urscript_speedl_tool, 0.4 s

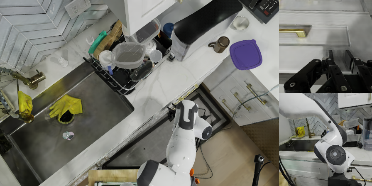R 181 1482 238, -37 79 50, -79 2 -62, 30. Camera 1642, 0 98 21, 100 0 0

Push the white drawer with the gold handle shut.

speedl(in_tool([0.001, 0.000, -0.002, 0.00, 0.00, 0.01]), a=5)
rq_move(167)
